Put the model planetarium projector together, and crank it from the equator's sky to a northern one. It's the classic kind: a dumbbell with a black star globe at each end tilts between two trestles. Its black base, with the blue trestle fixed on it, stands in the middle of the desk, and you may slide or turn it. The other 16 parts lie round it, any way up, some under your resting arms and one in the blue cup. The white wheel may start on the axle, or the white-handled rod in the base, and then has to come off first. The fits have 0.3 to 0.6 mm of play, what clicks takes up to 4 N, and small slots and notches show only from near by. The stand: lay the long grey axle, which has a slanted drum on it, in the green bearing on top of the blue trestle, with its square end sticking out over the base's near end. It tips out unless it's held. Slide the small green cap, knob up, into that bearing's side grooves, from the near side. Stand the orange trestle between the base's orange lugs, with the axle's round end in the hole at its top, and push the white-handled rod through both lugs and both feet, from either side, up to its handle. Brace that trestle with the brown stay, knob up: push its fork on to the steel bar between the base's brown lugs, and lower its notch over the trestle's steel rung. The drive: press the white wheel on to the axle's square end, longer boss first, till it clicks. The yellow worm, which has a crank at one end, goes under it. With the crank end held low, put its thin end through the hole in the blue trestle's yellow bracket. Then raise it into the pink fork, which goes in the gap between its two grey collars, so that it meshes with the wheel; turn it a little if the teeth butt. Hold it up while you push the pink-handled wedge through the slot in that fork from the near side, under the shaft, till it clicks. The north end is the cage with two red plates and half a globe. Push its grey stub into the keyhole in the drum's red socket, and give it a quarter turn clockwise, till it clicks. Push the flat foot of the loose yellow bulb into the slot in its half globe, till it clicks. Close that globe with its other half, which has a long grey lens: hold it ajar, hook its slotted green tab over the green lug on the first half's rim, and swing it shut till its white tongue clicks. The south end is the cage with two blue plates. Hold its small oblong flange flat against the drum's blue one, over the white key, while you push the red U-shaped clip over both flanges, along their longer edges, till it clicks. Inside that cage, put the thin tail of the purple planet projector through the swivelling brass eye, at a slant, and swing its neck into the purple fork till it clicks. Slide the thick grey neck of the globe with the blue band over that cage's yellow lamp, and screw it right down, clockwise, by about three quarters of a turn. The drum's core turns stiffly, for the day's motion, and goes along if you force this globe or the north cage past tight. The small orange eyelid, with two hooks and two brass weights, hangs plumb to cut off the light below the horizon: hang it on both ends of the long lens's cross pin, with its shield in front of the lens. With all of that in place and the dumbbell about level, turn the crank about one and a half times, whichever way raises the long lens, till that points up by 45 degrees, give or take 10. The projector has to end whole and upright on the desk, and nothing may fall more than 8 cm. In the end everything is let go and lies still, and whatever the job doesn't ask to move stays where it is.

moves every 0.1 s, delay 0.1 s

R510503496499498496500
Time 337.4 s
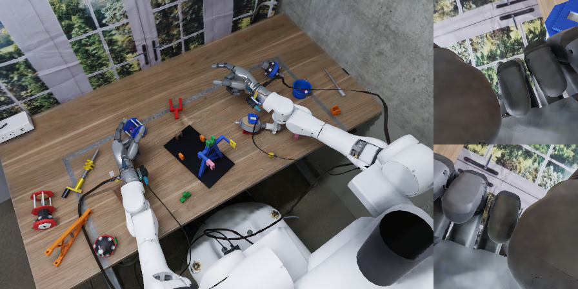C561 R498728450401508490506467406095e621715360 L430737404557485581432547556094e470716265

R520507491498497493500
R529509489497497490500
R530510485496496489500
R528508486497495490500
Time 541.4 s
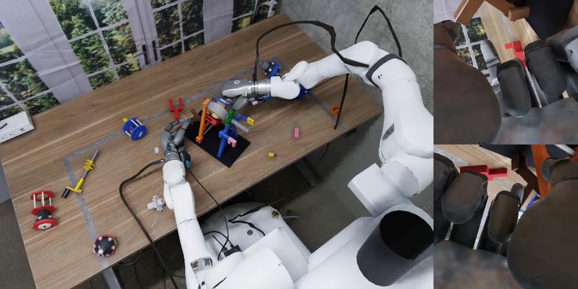C561 R503751430453586480573525436027e603658400 L470752417567506574444570545030e492724271

L489500474499507510500
L491500469499510513500
L490500477499507509500
L491500476499507509500
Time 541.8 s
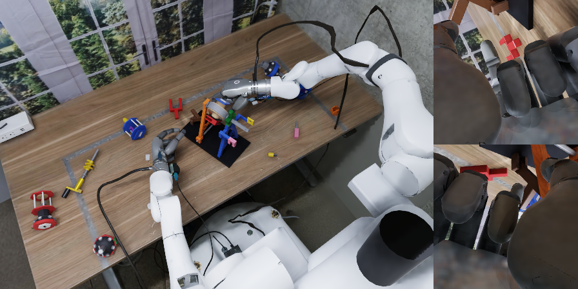C561 R503751430453586480573525436027e603658400 L465753405573519565440562550030e484722260

L491499470499510512500
L490500477499506509500
L489500477500506509500
L492499470500510512500
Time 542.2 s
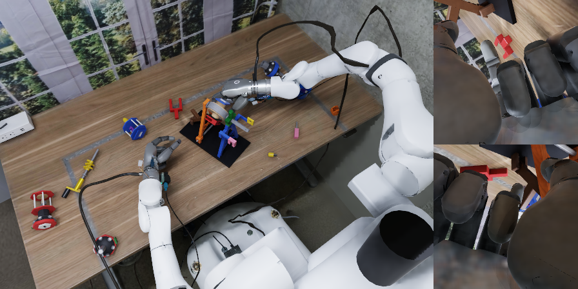C561 R503751430453586480573525436027e603658400 L462752397577528558438555556030e478719253

L489501477499506510500
L489500477499506510507
L492499470499510512507
L490500477499506509500
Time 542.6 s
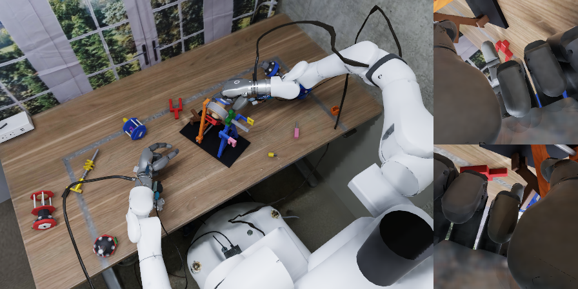C561 R503751430453586480573525436027e603658400 L460752387578540548438546563035e473715247

L490500477499506509500
L492500470499510512500
L489500477499507509500
L488501476499506509506
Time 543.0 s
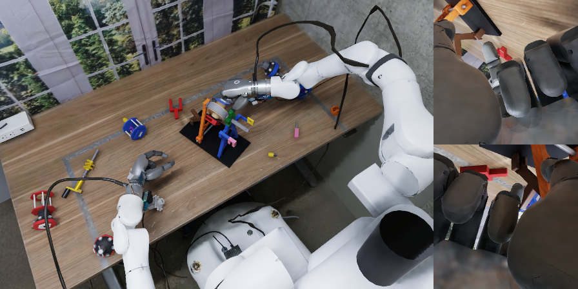C561 R503751430453586480573525436027e603658400 L455752376576553538439537570036e467708239

L490501469499509512506
L490500476499507509500e488483487
L490501476498507509500e488482488
L490501470498509513500
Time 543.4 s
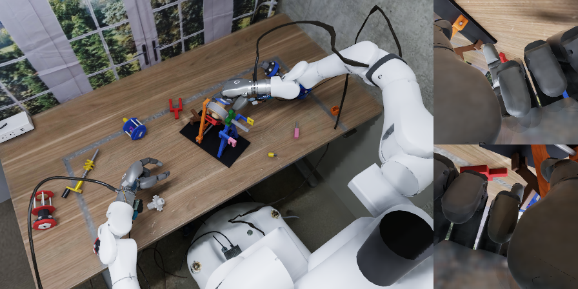C561 R503751430453586480573525436027e603658400 L453752366572563529443529577041e463702235

L491501477499506509500
L490500476499507509500
L490501469498510512500
L489500477499506509500
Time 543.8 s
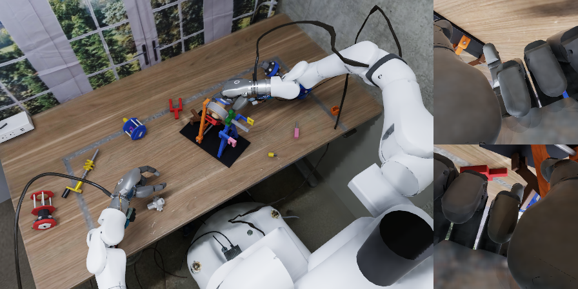C561 R503751430453586480573525436027e603658400 L450752357565573521448523582041e461697231

L490500476499506509500
L490501469499509512500
L489500478499507509500
L490500478499506509500
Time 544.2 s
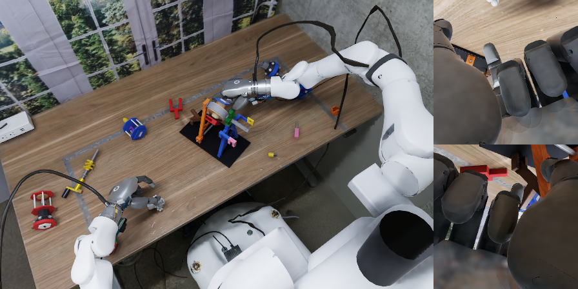C561 R503751430453586480573525436027e603658400 L447753346556582513454517587041e458690227

L491500474499508510500
L491499477499507509500
L491499481499505508500
L493499484500504506500
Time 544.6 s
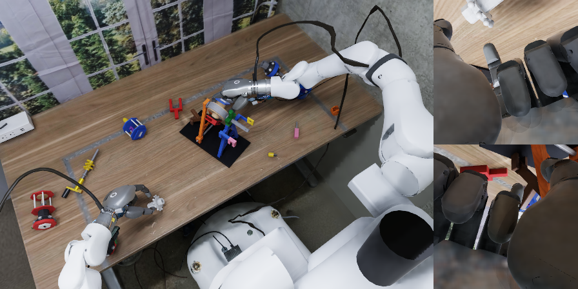C561 R503751430453586480573525436027e603658400 L444753338546589507462513591041e457686224

L494499486500504505500
L495499488500503505500
L495498491500503504500
L497498493500502503500
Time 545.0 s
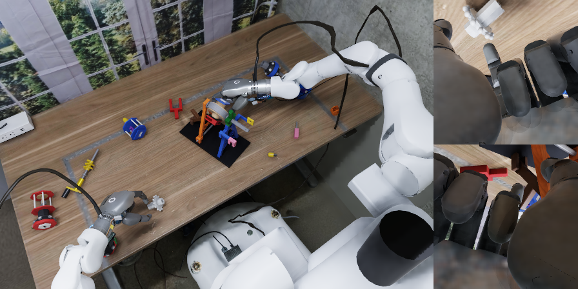C561 R503751430453586480573525436027e603658400 L442753332539592504466510594041e457683222

L496499493500502503500
L497499493500502503500
L497499493500502503500
L497499495
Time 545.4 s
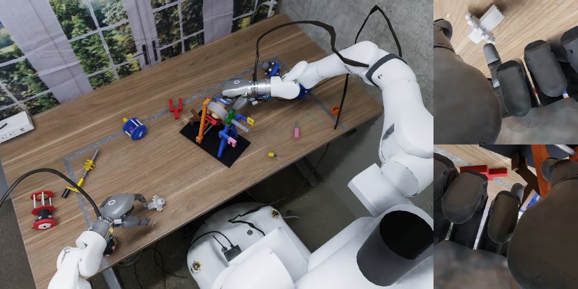C561 R503751430453586480573525436027e603658400 L441753329535593502469509594041e457682221

L498499498
hold
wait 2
L501491505501501500500
L503483510502501499500
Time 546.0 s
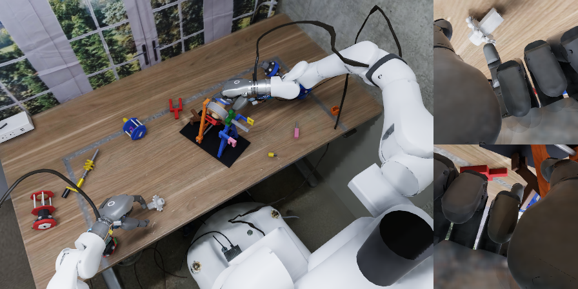C561 R503751430453586480573525436027e603658400 L441752329535594503469509595041e457682222

L508485522505503497500
L511492531507504496500
L509498522504503497500
L508512516503502497500
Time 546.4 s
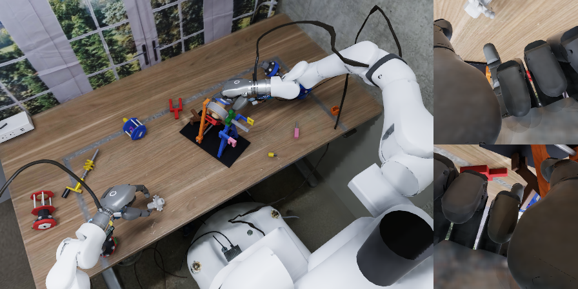C561 R503751430453586480573525436027e603658400 L444748338539592507473504596041e455684226

L509524516503503497500
L509523512502503498500
L507518510
L505517509502501499500
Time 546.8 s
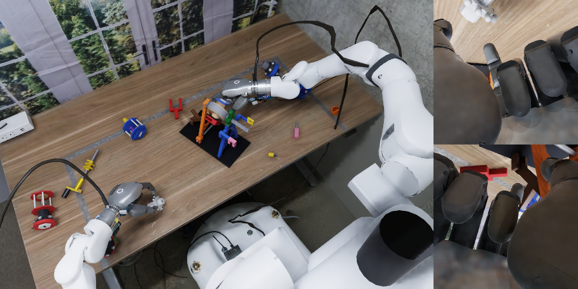C561 R503751430453586480573525436027e603658400 L447756341541591508476502597041e455689232

L506514505
L505511504
L503510504
L503508502
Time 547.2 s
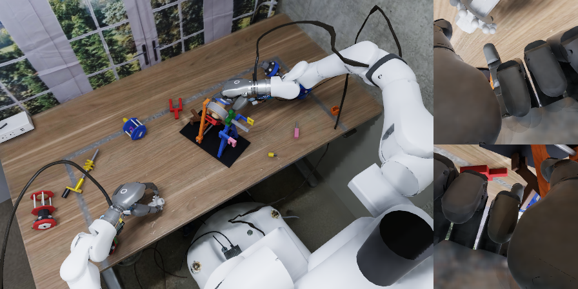C561 R503751430453586480573525436027e603658400 L448762343542590509477501597041e455693235

L504507502
L504507502
L505507501
L504506501
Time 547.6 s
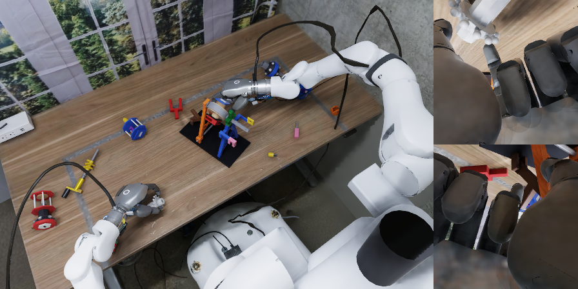C561 R503751430453586480573525436027e603658400 L449764344542590509477501597041e456695236

L504506502
L504507502
L503505502
L502502501500500499460
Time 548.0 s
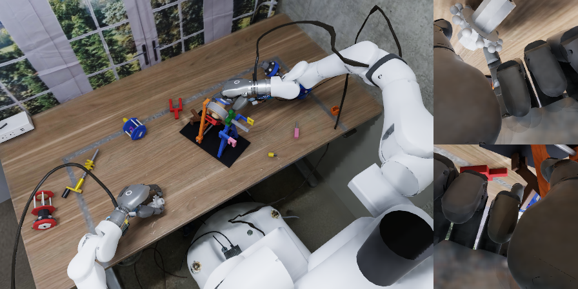C561 R503751430453586480573525436027e603658400 L450767344542590509477501597041e457696236

L501500501500500499460
L501500501500500500483
L501500500500500500483
L501500500500500500483
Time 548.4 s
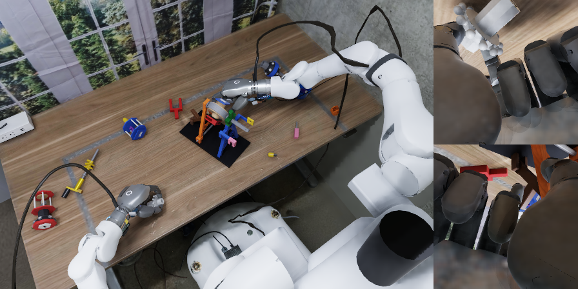C561 R503751430453586480573525436027e603658400 L451767344542590509477501597020e457696236

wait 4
L501493501
L501486501
L503475501500502500490
L506469502500503501490
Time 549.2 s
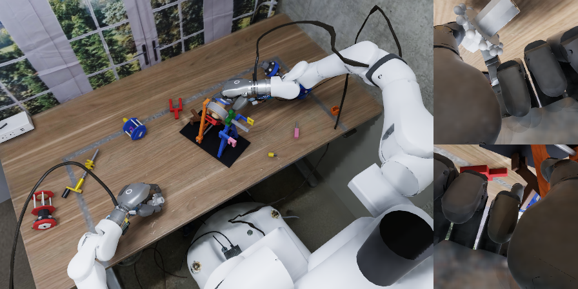C561 R503751430453586480573525436027e603658400 L451762344543590509478501597020e456694235

L522467508501507504490
L538469513502511506490
L543475514502512505490
L537481513502510505490
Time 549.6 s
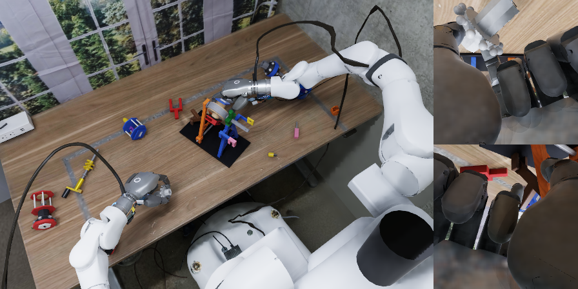C561 R503751430453586480573525436027e603658400 L461751348538592506488499599020e455690233

L533485513501510505490
L522490508501507503490
L522490509501506503490
L528489510501508504490
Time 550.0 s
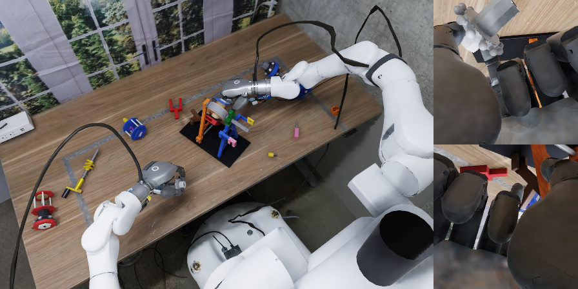C561 R503751430453586480573525436027e603658400 L472746351534594503499497600020e454690235

L536485513502510504490
L523490509501506503490
L523490509501507503490
L528490511501508504490
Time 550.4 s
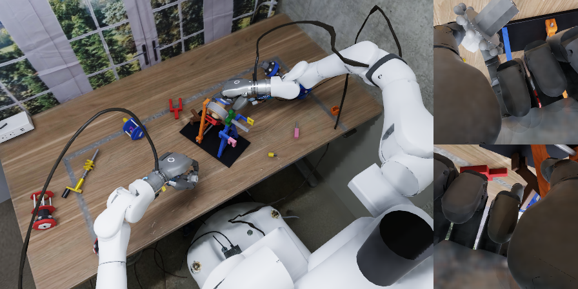C561 R503751430453586480573525436027e603658400 L482742355529596501509496600020e453692238

L535486514502510504490
L524490509501507503490
L524490510501507503490
L528490511501508504490
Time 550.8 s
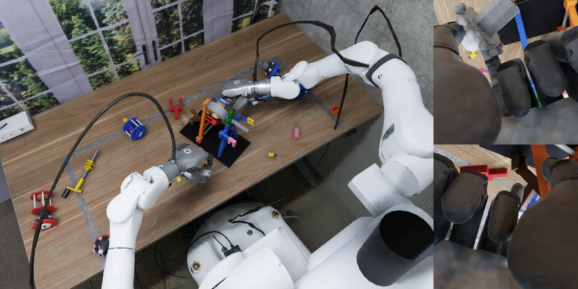C561 R503751430453586480573525436027e603658400 L493738358524597499520496598020e452694245

L536486513502510504490
L524491509502507503490
L524491510502507503490
L529491511501508504490
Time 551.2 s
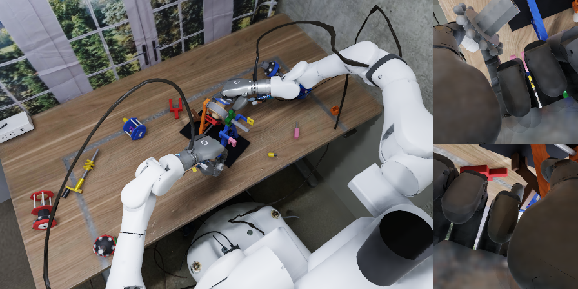C561 R503751430453586480573525436027e603658400 L503735362518598498530496595020e452697253

L537487513502510504490
L524491509501507503490
L524492509501507503490
L529492512501509504490
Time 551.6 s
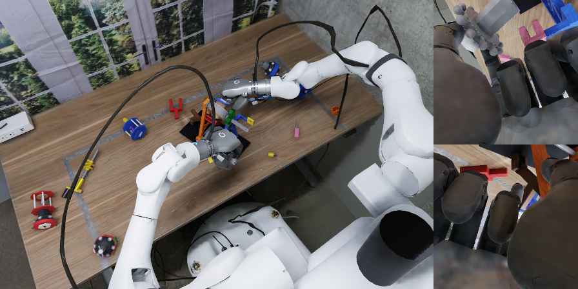C561 R503751430453586480573525436027e603658400 L514732366513599498540497591020e453700264

L537489513501511504490
L524492509501507503490
L524493509501506503490
L528494511501508505490
